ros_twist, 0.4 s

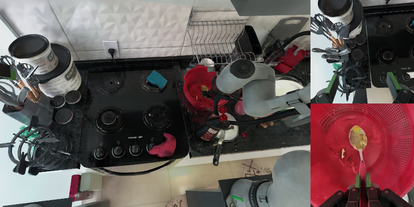R 462 -382 92, 25 -12 -96, -5 -99 11, 13. L 352 333 469, 49 0 -87, -3 -100 -1, 91. Camera 75 -15 790, 47 -9 -88, -10 -99 5

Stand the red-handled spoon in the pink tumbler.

right_twist: {linear: {x: 0.000, y: -0.001, z: 0.000}, angular: {x: 0.01, y: 0.01, z: -0.01}}
right_gripper: {position: 0.000}
left_twist: {linear: {x: 0.000, y: 0.000, z: 0.000}, angular: {x: 0.00, y: 0.00, z: 0.00}}
left_gripper: {position: 0.091}
